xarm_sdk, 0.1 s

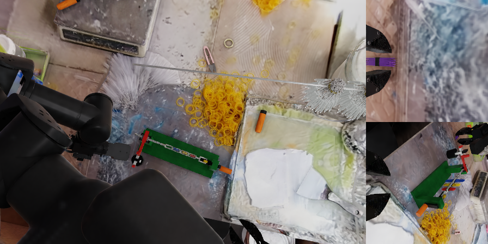R 152 -194 110, 17 80 -57, 98 -21 0, 29. L -1 350 22, -20 32 -93, -85 -53 0, 29. Camera 144 18 1229, 12 11 -99, 67 -74 0
right.set_servo_cartesian([151.8, -193.8, 110.3, 179.8, -54.9, 77.9])
right.set_gripper_position(232)
left.set_servo_cartesian([-0.6, 349.7, 22.3, -180.0, 22.1, -58.1])
left.set_gripper_position(234)

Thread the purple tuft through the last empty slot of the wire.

right.set_servo_cartesian([151.7, -193.9, 110.2, 179.8, -54.9, 78.0])
right.set_gripper_position(240)
left.set_servo_cartesian([-0.5, 349.0, 17.6, -180.0, 21.9, -58.2])
left.set_gripper_position(242)
